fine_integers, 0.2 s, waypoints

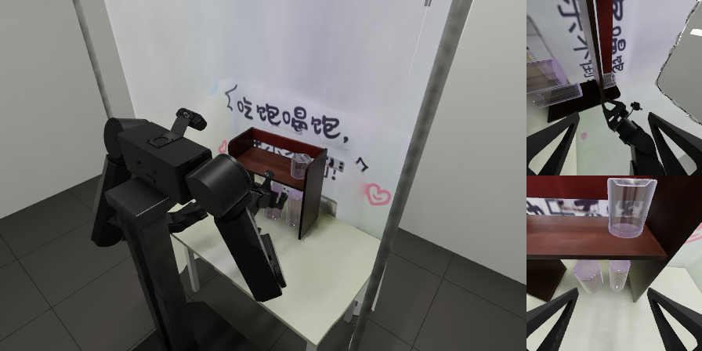R 416 -64 260, 91 8 -41, 10 -100 1, 99. L 298 102 255, 86 -38 35, -37 0 93, 100. Camera -409 -674 1050, 64 52 -56, 63 -77 0
41642,-6409,26009,-25974,-1377,-16895,9886,29765,10211,25483,11374,6238,11296,9992

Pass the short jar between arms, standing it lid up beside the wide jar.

42495,-6408,32967,-26022,-405,-17180,10000,29765,10186,25465,11381,6232,11295,9997
